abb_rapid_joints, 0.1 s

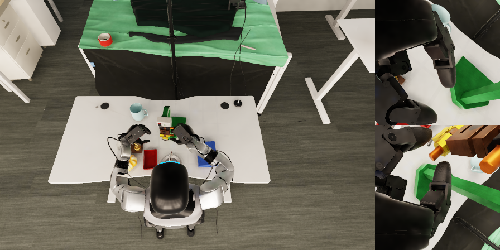R joints -43 -35 41 -11 49 49 -37, 341 8 199, 8 86 -50, 100 -9 0, 31, tips 3 63 131, 1 103 126, -44 44 62. L joints -27 33 -8 10 7 25 -25, 354 134 167, -4 -72 -69, -100 4 2, 34, tips 16 -60 131, 15 -99 133, -33 -36 59. Camera -162 -46 1157, 50 -2 -86, -5 -100 0
T_ROB_R: MoveAbsJ [-42.9,-35.0,41.4,-10.8,49.4,48.5,-37.2], vmax, fine, tool0;
T_ROB_R: g_MoveTo 31.4;
T_ROB_R: Set_thumb [2.6,63.0,131.1];
T_ROB_R: Set_index [0.8,102.6,126.4];
T_ROB_R: Set_middle [-43.5,44.3,62.0];
T_ROB_L: MoveAbsJ [-26.6,33.4,-8.1,10.5,7.0,25.1,-25.1], vmax, fine, tool0;
T_ROB_L: g_MoveTo 33.9;
T_ROB_L: Set_thumb [15.5,-59.9,130.6];
T_ROB_L: Set_index [14.8,-98.8,133.3];
T_ROB_L: Set_middle [-32.8,-36.4,59.0];

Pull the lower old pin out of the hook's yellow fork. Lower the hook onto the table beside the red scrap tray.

T_ROB_R: g_MoveTo 29.3;
T_ROB_R: Set_thumb [2.7,63.7,131.0];
T_ROB_R: Set_index [1.0,101.7,126.3];
T_ROB_L: MoveAbsJ [-25.1,28.2,-4.3,10.2,1.0,24.3,-25.4], vmax, fine, tool0;
T_ROB_L: g_MoveTo 40.9;
T_ROB_L: Set_thumb [15.7,-60.5,130.5];
T_ROB_L: Set_index [14.9,-98.3,133.2];
